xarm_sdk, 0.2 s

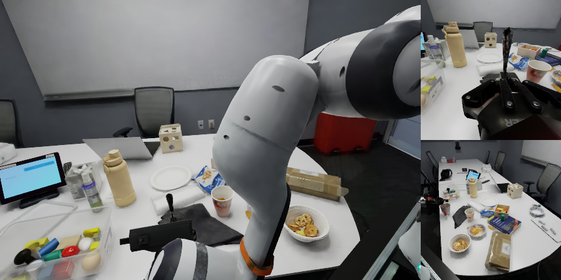R 474 456 155, 88 -41 -22, -42 -91 -1, 7. Camera 18 590 630, 77 -48 -42, -56 -83 -7
arm.set_servo_cartesian([473.8, 456.2, 155.2, -178.0, -77.5, -27.1])
arm.set_gripper_position(63)

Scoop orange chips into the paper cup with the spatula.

arm.set_servo_cartesian([473.0, 458.0, 145.8, -169.4, -77.5, -35.4])
arm.set_gripper_position(3)
